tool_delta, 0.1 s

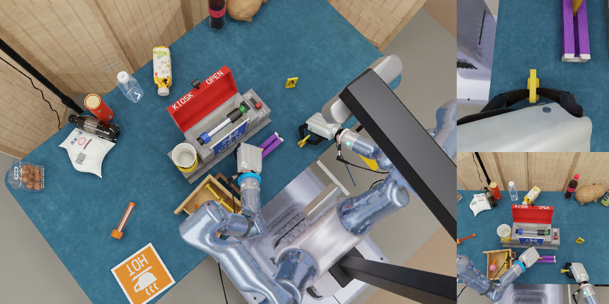R 284 1266 323, -36 87 -34, -68 0 73, 6, tips -2 85 126, 1 117 132, -11 89 83, -29 88 79, -49 93 78. L 75 1239 235, -1 100 1, 15 -1 99, 21, tips 8 72 133, 10 117 139, 16 85 84, 33 86 78, 51 92 73. Camera 1292, 1 98 22, 100 -1 0

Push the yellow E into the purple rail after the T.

R509500484500500500494r500500500 L500500500500500500479t500500500i500500500r500500500l500500500
